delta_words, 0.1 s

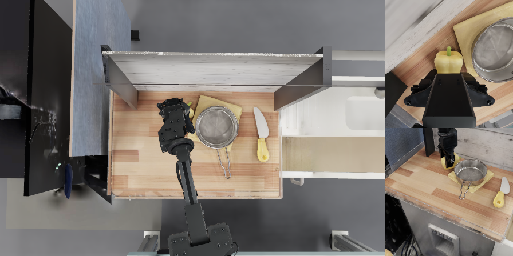R -34 1021 74, 1 100 1, 79 0 -61, 38. Camera 1051, 0 100 5, 100 0 0

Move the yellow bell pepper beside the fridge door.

R right 1 up 15 away 2 tipaway 0 close 38
